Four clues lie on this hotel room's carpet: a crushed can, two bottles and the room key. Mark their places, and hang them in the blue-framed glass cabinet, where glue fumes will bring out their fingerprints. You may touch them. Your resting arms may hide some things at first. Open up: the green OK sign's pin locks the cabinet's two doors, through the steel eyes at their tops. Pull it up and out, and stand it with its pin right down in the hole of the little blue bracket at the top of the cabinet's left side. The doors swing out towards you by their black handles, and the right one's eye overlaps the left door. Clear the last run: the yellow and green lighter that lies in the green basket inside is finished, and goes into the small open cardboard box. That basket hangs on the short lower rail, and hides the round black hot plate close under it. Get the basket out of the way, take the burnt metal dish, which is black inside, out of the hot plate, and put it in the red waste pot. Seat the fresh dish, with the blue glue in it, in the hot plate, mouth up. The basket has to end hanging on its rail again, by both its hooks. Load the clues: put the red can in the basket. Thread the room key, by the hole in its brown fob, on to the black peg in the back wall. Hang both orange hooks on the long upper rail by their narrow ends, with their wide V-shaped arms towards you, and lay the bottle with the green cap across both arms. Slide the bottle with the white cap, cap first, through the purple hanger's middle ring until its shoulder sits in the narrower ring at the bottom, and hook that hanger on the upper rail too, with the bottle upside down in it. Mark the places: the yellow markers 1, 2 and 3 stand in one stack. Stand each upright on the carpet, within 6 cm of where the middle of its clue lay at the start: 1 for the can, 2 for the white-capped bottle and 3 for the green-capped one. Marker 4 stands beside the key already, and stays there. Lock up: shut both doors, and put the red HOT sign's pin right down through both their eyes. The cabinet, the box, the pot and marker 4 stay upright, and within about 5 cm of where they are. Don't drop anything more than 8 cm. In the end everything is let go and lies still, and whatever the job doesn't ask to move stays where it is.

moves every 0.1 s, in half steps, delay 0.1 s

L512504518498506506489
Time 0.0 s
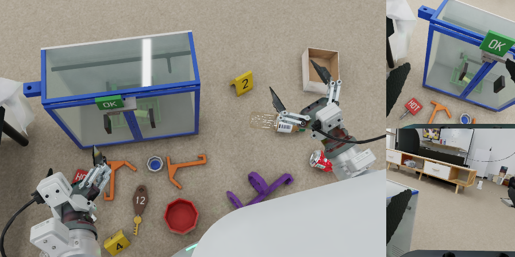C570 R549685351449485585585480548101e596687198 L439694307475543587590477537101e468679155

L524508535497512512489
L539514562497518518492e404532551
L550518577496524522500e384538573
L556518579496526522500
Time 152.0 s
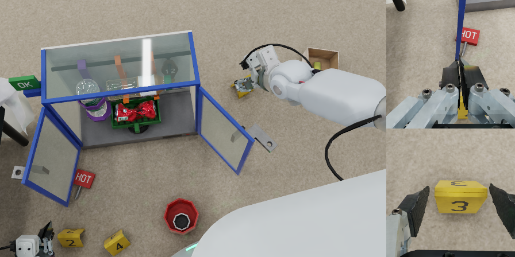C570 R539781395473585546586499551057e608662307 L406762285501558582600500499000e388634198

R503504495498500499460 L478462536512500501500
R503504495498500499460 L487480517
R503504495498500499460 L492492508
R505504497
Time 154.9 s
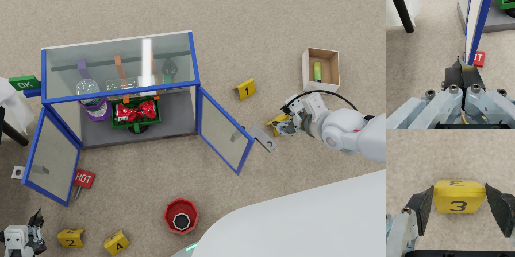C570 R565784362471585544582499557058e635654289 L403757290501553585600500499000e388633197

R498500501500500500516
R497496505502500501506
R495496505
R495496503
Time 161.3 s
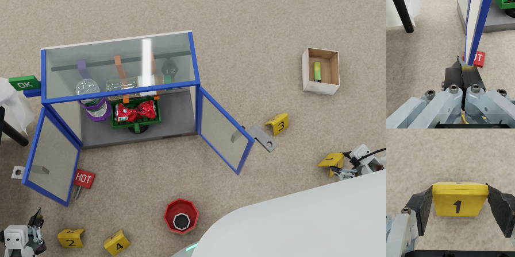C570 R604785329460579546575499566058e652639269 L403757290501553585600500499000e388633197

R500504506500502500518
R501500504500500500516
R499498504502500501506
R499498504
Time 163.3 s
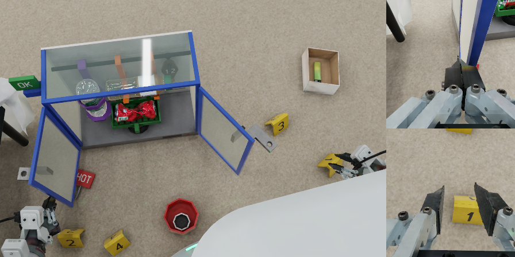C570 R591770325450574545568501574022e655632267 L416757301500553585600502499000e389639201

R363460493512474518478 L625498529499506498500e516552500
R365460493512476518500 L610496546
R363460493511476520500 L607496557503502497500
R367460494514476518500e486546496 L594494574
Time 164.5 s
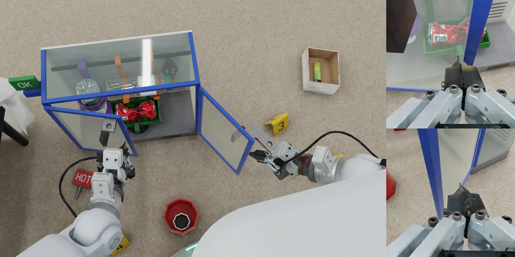C570 R535757326423553535541500591000e647651271 L455758337505554584600500493000e401666217

L500496546
L497498536502502501500
L498498532
L497498520
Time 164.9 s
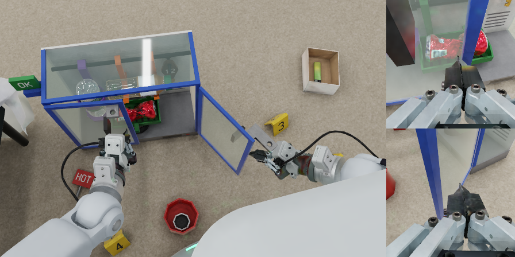C570 R535757326423553535541500591000e647651271 L454757345506553584600501492000e402668221

L499498510
L501498504
L501498504
L501496504
L501496504
L501496504
L501496504
R481500485500502500500 L499496479
R464500470500504500500 L498496454
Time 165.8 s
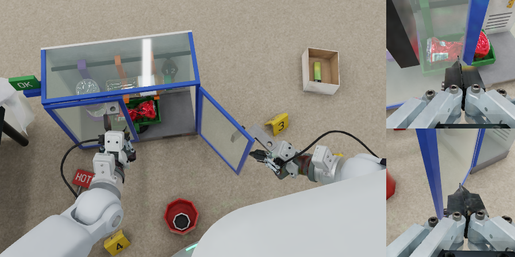C570 R535757326424554536542499591000e647652270 L454757345506553585600501493000e402668220

R433498447499508502500 L489508425494500500540
R419498437499514502500 L488516412489502501540
R399494436497516503500 L470526432479504503540
R391494444497518503500 L457538449470508504540
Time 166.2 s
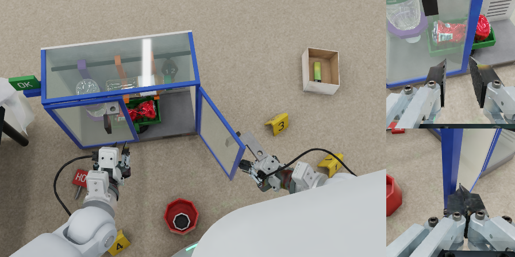C570 R521758317428554543551499586000e642661268 L450760330506560580600501491039e398662215

R387494464499520504500e443592466 L441534472465508505540
R387494474499522504500e430598461 L434538476463508507540
R391494498499524504500 L430538482463508507536e491484510
R390494510499522502500 L429540479461508508523e496492515
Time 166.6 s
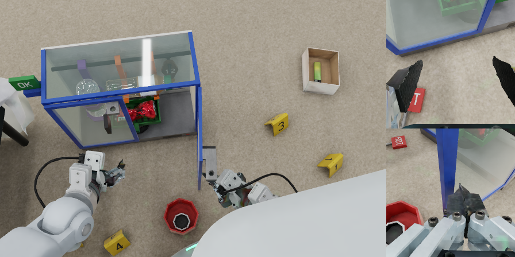C570 R499758313435554554563499577000e629678263 L439769324509580560599502484090e395657216

R397494531499522502500 L429540479461506508511
R400494544499524502500 L432540482463506507500
R416496559502522501500e394560485 L433542480463506507500
R426496559502520501500e400548486 L428544477461506508500
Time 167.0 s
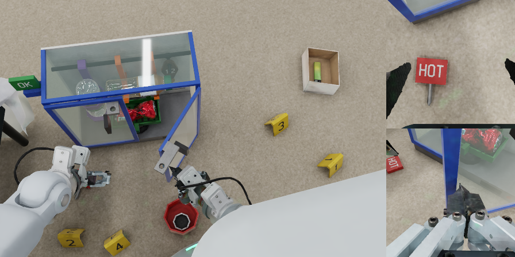C570 R479757320443554563574500567000e609692261 L426777318507594535598501478100e394655223

R446500562500520500500 L440534484469506506500e502486565
R453500560500518500500 L451526489478504507500e499474566
R465500563502516501500 L470516490486502505500
R471500563502516501500 L488506497
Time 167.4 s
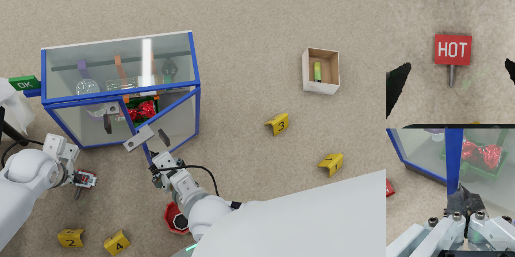C570 R469757331451554569582500558000e593698261 L417782316504598518597500475100e395653233

R477500562500516500500 L499502496
R480498561500514500500 L503502495e495478519
R486498552502512501500 L503502497e494472523
R493498542502510499500 L497500497
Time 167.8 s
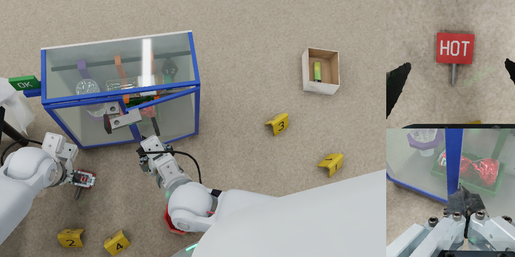C570 R464757341457553573586500550000e583699263 L417783316504598518597500475100e395651235

R497500534501508498500e479496525
R498498532500506500500e484492529 L501504496
R500496523 L499502496e497478520
R502498509 Le495478519
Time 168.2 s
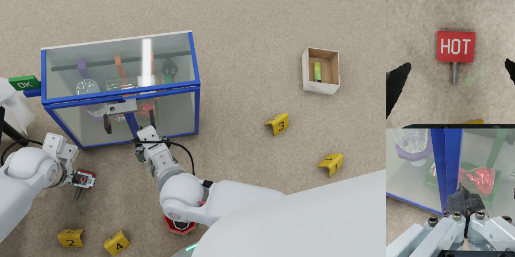C570 R463757347460554574588500547000e579699267 L418783315505598518597499476100e394650237

L496498501
hold
hold
hold
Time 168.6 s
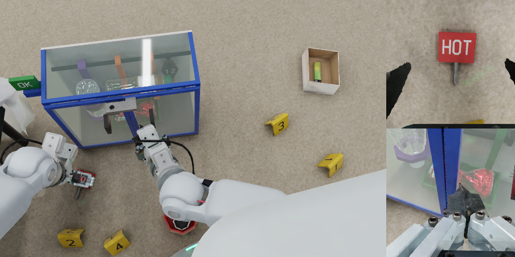C570 R463757347460553575588500547000e579698267 L417783315504598518597500475100e394648238

hold
hold
hold
hold
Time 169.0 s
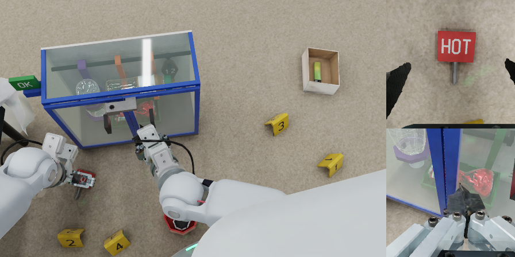C570 R463757347460553575588500547000e579699267 L417783315504598518597500475100e394648239

R511500480 L501518504500504500473
R521500458 L502538509500506500473
R542504426498498499540 L500552506500506500480
R556502411498498499540 L495558503499504502494
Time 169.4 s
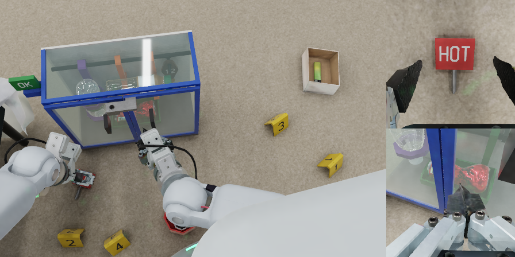C570 R468757340461553575588500547006e586698263 L418788318506598519596500472075e396650243

R579500411496494499540 L494550500e521514537
R593498415496492499540 L496540499e518508534
R593496429496492499540 L490520499498502501460
R579496434496492499540 L492506500498500499460
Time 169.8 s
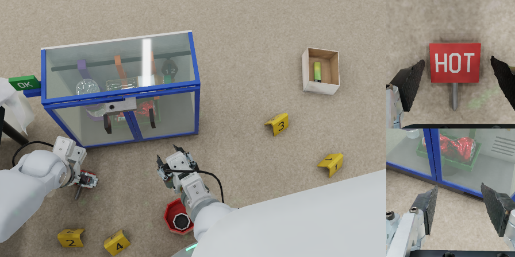C570 R486757325459555573587499550065e602696257 L419796318506598518596500471065e400653247

R554494452496494499536 L494500500500500500460
R536498464498494499522 L498500499500500500460
R516498479498496501511 L498500499500500500460e499490510
R507502489 L499500498500500500460e499490510
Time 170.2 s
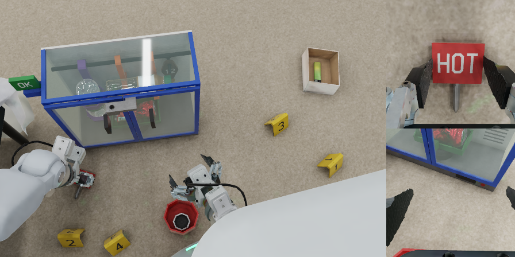C570 R495756319457556571585499552100e613692254 L418796318506598518596500471056e400653248

R498500493
R499502496
R499502496
R499502496
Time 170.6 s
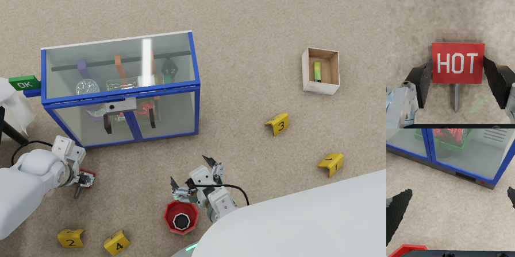C570 R494756319457556570585500553100e614691254 L418796318505598518596500470056e400652249

hold
hold
hold
hold
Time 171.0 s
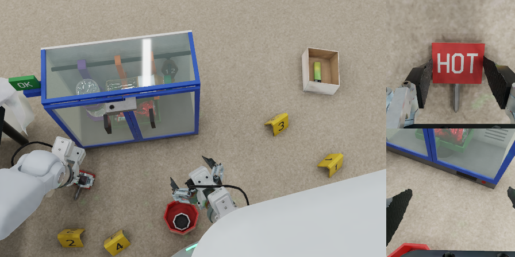C570 R494756318457556570585500553100e614691254 L418796318505598518596500471056e400651249

L499476502
L499452502
L509418506511498499490
L520398509519496499490
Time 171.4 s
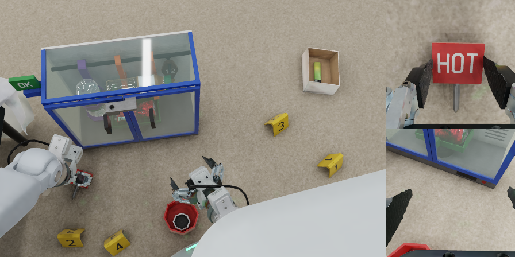C570 R494756318457556570585500553100e614691254 L417788318504598520596502472056e396647244

L541384511534494497490
L558376517545494493490
L563374506548492492490
L563376504548492492490
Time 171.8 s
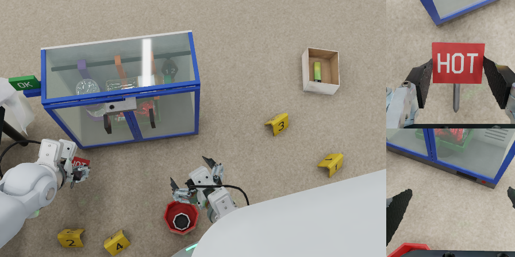C570 R494756318457556570585500553100e614691254 L423763322503588548598508480056e388637228

L563376506547494494490
L559378505547492494490
L557378505547492494490
L555380504547492494490
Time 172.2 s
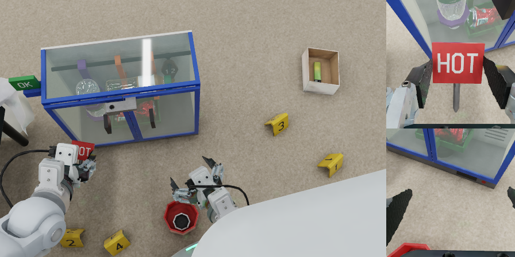C570 R494756318457556570585500553100e614691254 L432737325501565576599510489056e386632215

L552380506547492494490e503506466
L551384503547492494490e505516474
L548380505547490494490
L550382505547490494490
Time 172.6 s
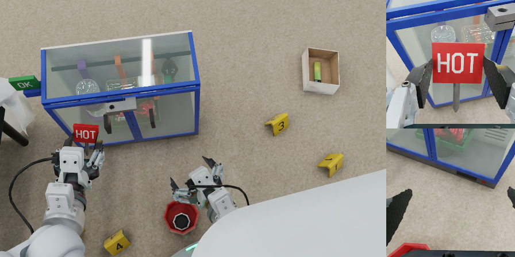C570 R494756318457556570585500553100e614691254 L440712327496534594600510500056e386634211

L553386512547492494490
L550394515547492494490
L542436538547492496490
L535478557545492495490e548616554
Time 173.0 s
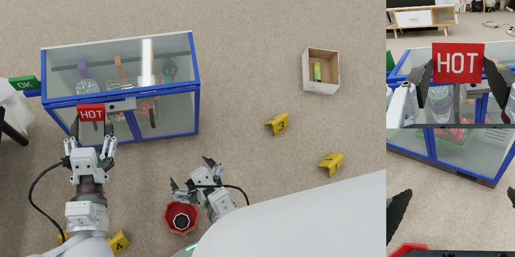C570 R494756318457556570585500553100e614691254 L450690332491499600600504509056e390645216

L519508555533492498490e550606538
L505516543523492500490
L500512523510494501490
L498506508
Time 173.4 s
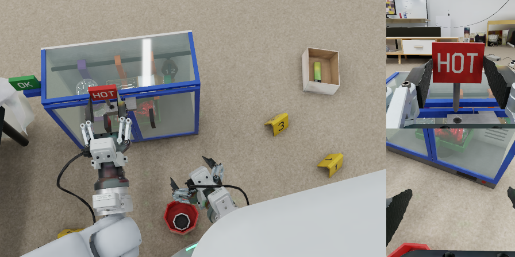C570 R494756318457556570585500553100e614691254 L453690341486482597599500514056e397660223

hold
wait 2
L500506500
L500512500
L501514502
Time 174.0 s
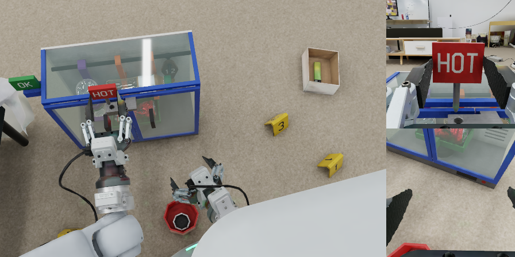C570 R494756318457556570585500553100e614691254 L453691341486482597599501514056e398661223

L501514502e511520482
L502514501e510522476
L499516498
L500514500
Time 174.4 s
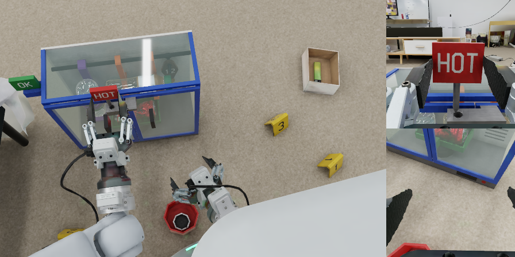C570 R494756318457556570585500553100e614691254 L453694341486482597599501515056e399664221

L502514501
L500516500e510516484
L498516499e511516480
L496516499
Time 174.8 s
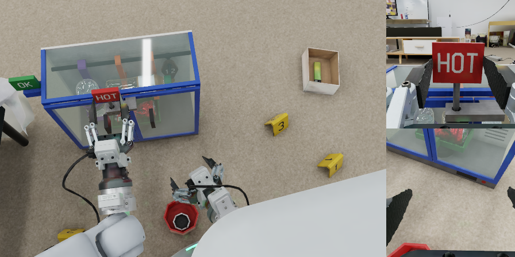C570 R494756318457556570585500553100e614691254 L453696341486482597599500514056e401666220

L496516501
L498514501
L498516501
L496516499e510514486
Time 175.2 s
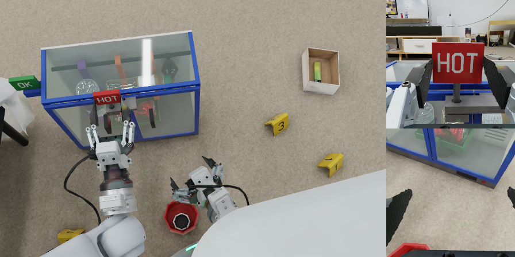C570 R494756318457556570585500553100e614691254 L453699341486482597599500514056e402668219

L496516499e510514484
L496514499
L498514501
L498514501
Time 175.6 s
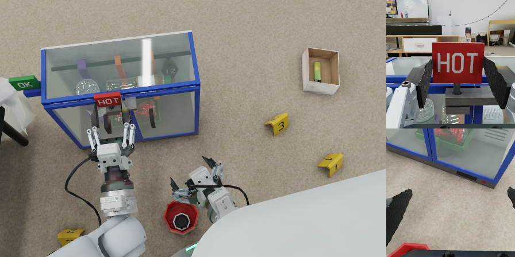C570 R494756318457556570585500553100e614691254 L453701341486482597599501514056e404670218

L498514501
L498516499
L498516499e512514487
L498510499e510512486
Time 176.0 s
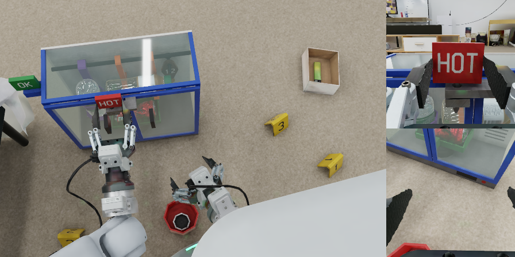C570 R494756318457556570585500553100e614691254 L453704341486482597599501514056e405671217

L498504499
hold
hold
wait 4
L498502501500500500515
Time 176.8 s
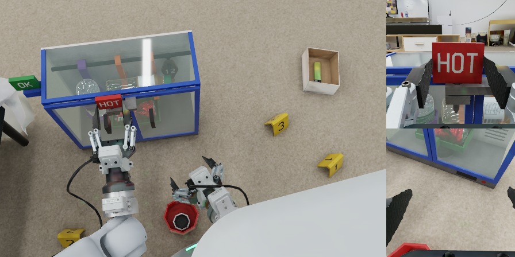C570 R494756318457556570585500553100e614691254 L453704341486481597599500514056e405672216

L498502501500500500515
L498502499500500500514
L504496499501502498505
L506490479
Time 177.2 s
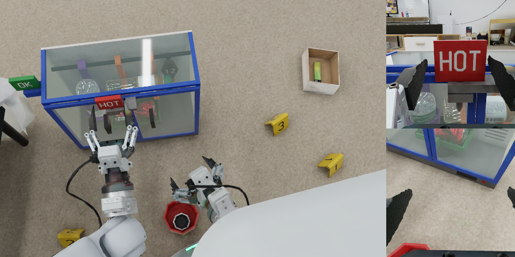C570 R494756318457556570585500553100e614691254 L453705341486482597599501514069e405672214

L507484458e496496460
L499482432494506500532e475466440
L490480419488512499532
L468482423478520498523
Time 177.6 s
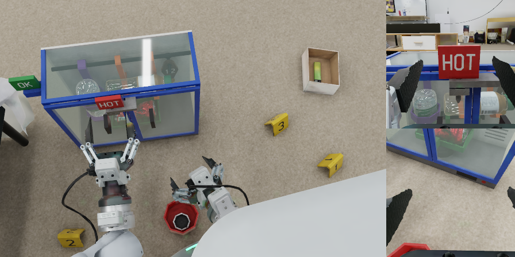C570 R494756318457556570585500553100e614691254 L451702329490486598599502510094e400663207

L462486432470528496507
L461484451476524498500
L476484467485518500500
L494490484494508500500e493458480
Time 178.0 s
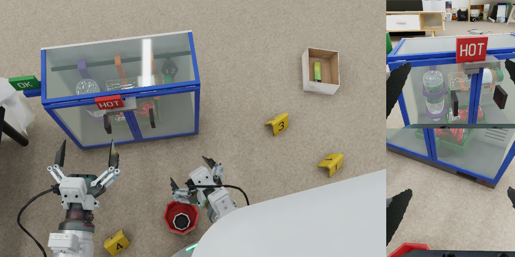C570 R494756318457556570585500553100e614691254 L445701319506503600600501494100e390641199

L497494495e499490487
L504498499
hold
hold
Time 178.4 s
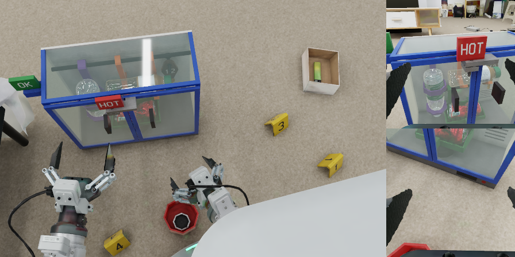C570 R494756318457556570585500553100e614691254 L444700318506504600600501494100e389637197

hold
hold
hold
hold
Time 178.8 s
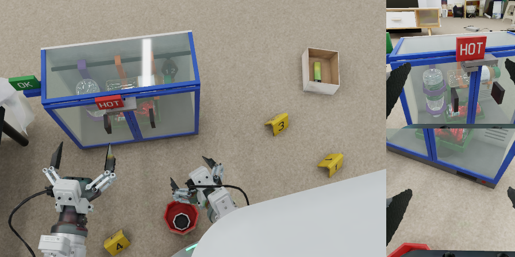C570 R494756318457556570585500553100e614691254 L444700318507504600600501493100e389638197

hold
hold
hold
hold
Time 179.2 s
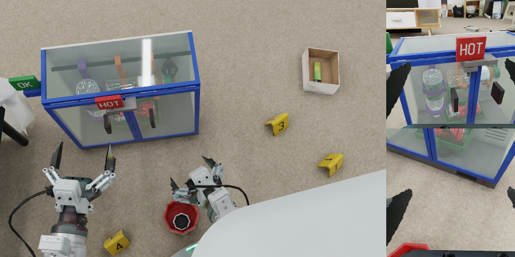C570 R494756318457556570585500553100e614691254 L444700318507504600600501493100e389638197

hold
hold
hold
hold
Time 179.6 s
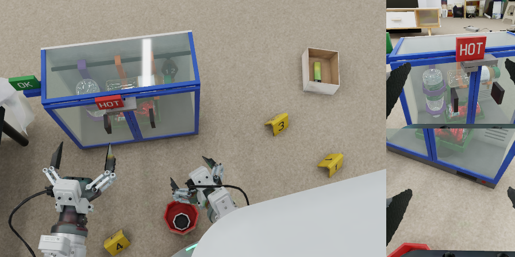C570 R494756318457556570585500553100e614691254 L444700318507504600600501493100e389638197

done
